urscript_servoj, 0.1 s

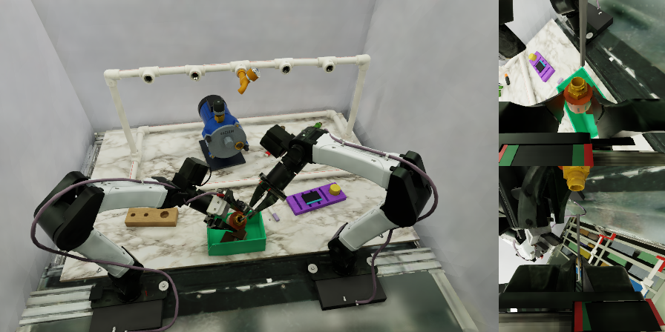R joints 42 70 61 -62 -50 78, 58 -43 255, -38 70 -60, -56 -69 -46, 5. L joints -48 77 38 -5 55 62, 128 -10 129, -33 -85 -40, -80 48 -36, 52. Camera -425 22 886, 71 -9 -70, -12 -99 0
servoj([0.7344, 1.2206, 1.0610, -1.0900, -0.8777, 1.3680]) # right
rq_move(240) # right
servoj([-0.8447, 1.3410, 0.6559, -0.0905, 0.9568, 1.0772]) # left
rq_move(102) # left

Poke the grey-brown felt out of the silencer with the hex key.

rq_move(255) # right
servoj([-0.8524, 1.3426, 0.6745, -0.0935, 1.0161, 1.0862]) # left
rq_move(224) # left
